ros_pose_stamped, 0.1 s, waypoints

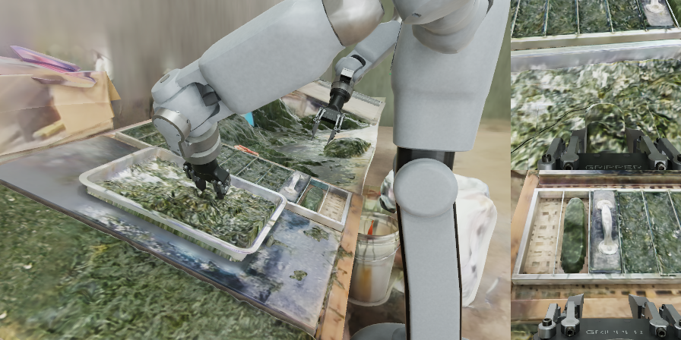R 301 -174 189, 23 63 -74, 95 1 30, 49. L 445 350 159, 19 -65 -73, -95 6 -30, 42. Camera 103 1061 437, 31 -91 -27, -95 -33 0
right_pose: {position: {x: 0.3005, y: -0.1738, z: 0.1894}, orientation: {x: -0.621, y: -0.696, z: -0.333, w: 0.134}}
right_gripper: {position: 0.0494}
left_pose: {position: {x: 0.4451, y: 0.3501, z: 0.1591}, orientation: {x: 0.598, y: -0.714, z: 0.334, w: 0.149}}
left_gripper: {position: 0.0420}

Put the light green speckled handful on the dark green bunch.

right_pose: {position: {x: 0.3000, y: -0.1738, z: 0.1903}, orientation: {x: -0.621, y: -0.696, z: -0.334, w: 0.135}}
right_gripper: {position: 0.0502}
left_pose: {position: {x: 0.4434, y: 0.3505, z: 0.1581}, orientation: {x: 0.597, y: -0.714, z: 0.331, w: 0.153}}
left_gripper: {position: 0.0000}
